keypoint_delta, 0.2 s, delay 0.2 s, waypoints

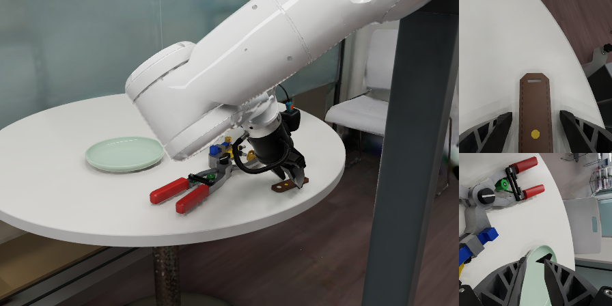R -30 339 1049, -62 55 -56, -53 -82 -23, 22. L 124 450 917, 40 87 30, 60 0 -80, 46. Camera 465, 0 39 92, 100 0 0

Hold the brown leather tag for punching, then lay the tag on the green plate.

R500500500498496498503504500 L499500500473501536528501463
